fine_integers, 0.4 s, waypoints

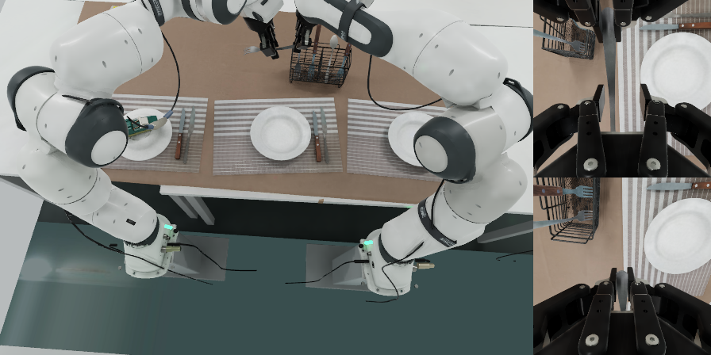R 517 -50 264, -1 18 -98, -100 -8 0, 14. L 499 17 266, 2 -34 -94, -100 -7 0, 40. Camera -184 -3 1022, 35 2 -94, 7 -100 1
51714,-5028,26414,-22117,20455,2005,1435,49938,1655,26565,21099,-19567,3697,4015

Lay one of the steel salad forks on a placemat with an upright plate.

51721,-5024,26371,-22143,20442,2022,2,50947,1108,25668,21456,-19574,3541,3965
